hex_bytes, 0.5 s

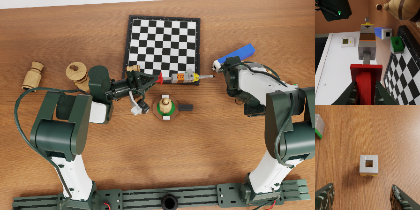R 352 835 286, 72 69 -5, -9 2 -100, 56. L -22 781 358, 94 12 33, -13 99 1, 20. Camera 895, -1 94 33, 100 1 0

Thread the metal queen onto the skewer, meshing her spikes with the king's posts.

7FF80580A8087F7802673800800800800800800FFF
